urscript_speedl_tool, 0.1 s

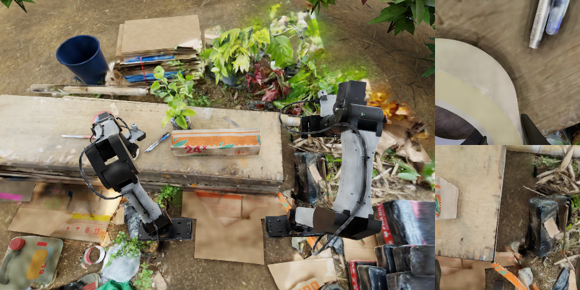R 322 641 399, -2 89 45, 100 0 5, 98. L -392 911 435, 4 100 4, 85 -1 -52, 19. Camera 951, -1 88 47, 100 1 0

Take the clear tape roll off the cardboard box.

speedl(in_tool([0.024, -0.017, 0.010, 0.11, 0.19, -0.24]), a=5) # right
rq_move(8) # right
speedl(in_tool([0.000, 0.004, 0.001, 0.00, 0.00, 0.00]), a=5) # left
rq_move(226) # left
